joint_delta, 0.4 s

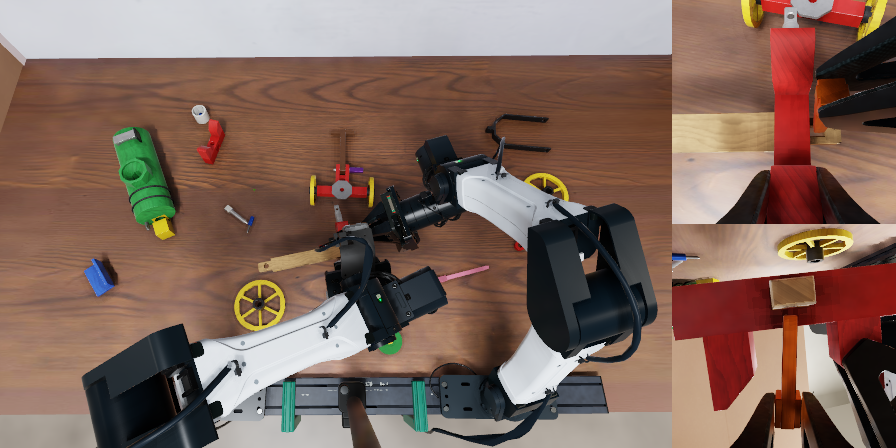R joints 17 111 65 -46 -70 96, 269 -12 134, -26 90 -34, -96 -24 12, 10. L joints -65 96 61 -45 -38 -74, 223 4 120, 63 14 -76, 19 -98 -2, 20. Camera 56 27 794, 34 0 -94, 0 -100 0

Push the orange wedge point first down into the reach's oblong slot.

R500496486510494507490 L500500500500500500485
